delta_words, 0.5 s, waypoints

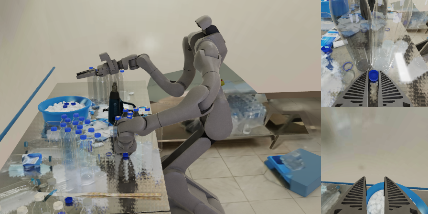R -487 541 2030, -96 22 -19, -19 0 98, 50. L -177 824 1577, -9 71 70, 99 0 13, 26. Base. Camera 845, 0 34 94, 100 0 0

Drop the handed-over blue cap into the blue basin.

R right 104 up 33 near 103 tipaway 3 ccw 10 tipleft 10 open 2 L left 2 up 43 near 14 ccw 3 close 10
